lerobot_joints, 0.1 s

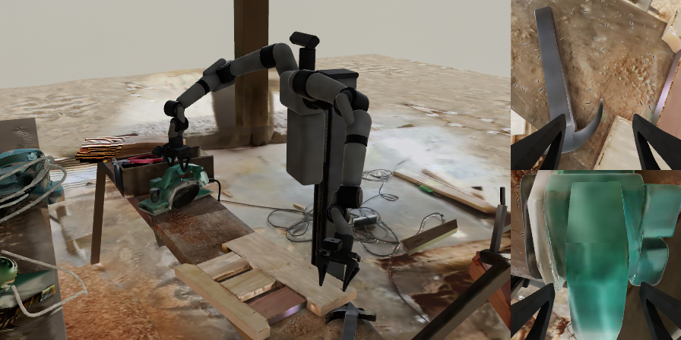R joints -63 42 -71 -79 77 68 0, 433 -241 145, -2 0 -100, 47 -88 0, 77. L joints -29 91 -73 -70 116 -3 -5, 219 696 107, 44 43 -79, 68 -73 -3, 60. Camera 821 1766 871, -32 -88 -34, -94 34 0
{"right_j1.pos": -62.9, "right_j2.pos": 42.4, "right_j3.pos": -70.8, "right_j4.pos": -79.1, "right_j5.pos": 76.5, "right_j6.pos": 68.4, "right_j7.pos": 0.4, "right_grip.pos": 86, "left_j1.pos": -28.6, "left_j2.pos": 91.3, "left_j3.pos": -73.5, "left_j4.pos": -69.9, "left_j5.pos": 116.0, "left_j6.pos": -3.4, "left_j7.pos": -5.3, "left_grip.pos": 67}

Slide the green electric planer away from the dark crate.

{"right_j1.pos": -61.3, "right_j2.pos": 41.0, "right_j3.pos": -70.8, "right_j4.pos": -77.3, "right_j5.pos": 74.3, "right_j6.pos": 66.6, "right_j7.pos": -0.8, "right_grip.pos": 87, "left_j1.pos": -33.2, "left_j2.pos": 95.9, "left_j3.pos": -77.9, "left_j4.pos": -79.9, "left_j5.pos": 107.7, "left_j6.pos": -5.8, "left_j7.pos": -4.6, "left_grip.pos": 69}
